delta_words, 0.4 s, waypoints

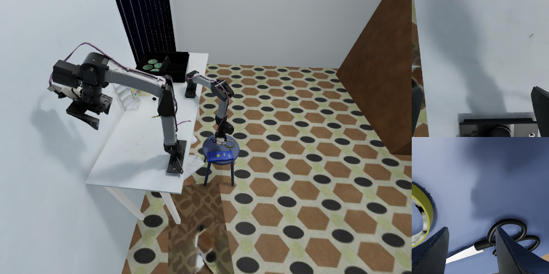R 115 1167 901, -2 96 -27, -100 -1 3, 37. L -434 516 513, -50 87 4, 10 1 100, 87. Camera 846, 0 78 63, 100 0 0

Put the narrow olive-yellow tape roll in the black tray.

R right 48 up 2 away 16 cw 2 close 1 L right 0
